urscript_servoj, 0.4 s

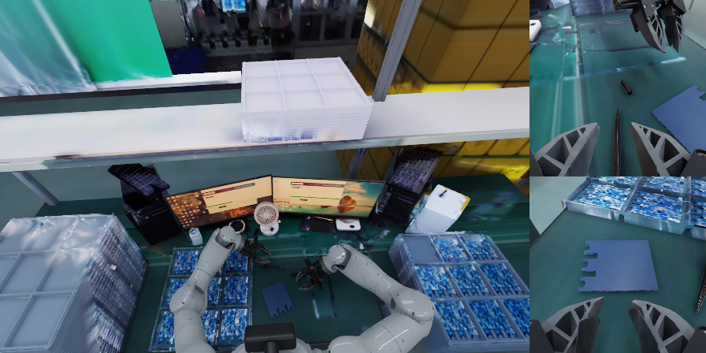R joints -17 -24 -7 -96 40 -7 62, 336 -149 88, -19 70 -69, 97 26 0, 30. L joints 34 -67 -33 -54 -19 0 -80, 469 -9 95, -20 -80 -57, -97 25 0, 30. Camera -51 -6 1248, 68 -1 -73, -5 -100 -4
servoj([-0.2930, -0.4197, -0.1255, -1.6668, 0.6926, -0.1262, 1.0873]) # right
rq_move(159) # right
servoj([0.5849, -1.1714, -0.5700, -0.9360, -0.3396, -0.0029, -1.3936]) # left
rq_move(159) # left

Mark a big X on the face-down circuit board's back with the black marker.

servoj([0.5839, -1.1714, -0.5634, -0.9375, -0.3396, -0.0026, -1.3954]) # left
